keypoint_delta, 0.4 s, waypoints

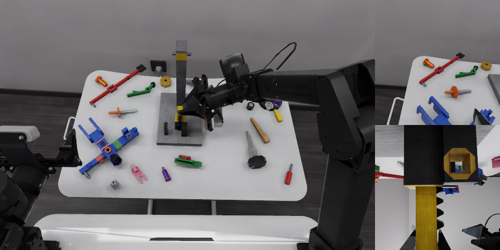R 0 582 369, -86 52 -4, 3 -1 -100, 16. L -290 500 249, 4 22 97, 100 -8 -3, 88. Camera 700, 3 88 48, 100 -3 0

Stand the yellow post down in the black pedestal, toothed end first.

R500512500502503484501503516 L500500500
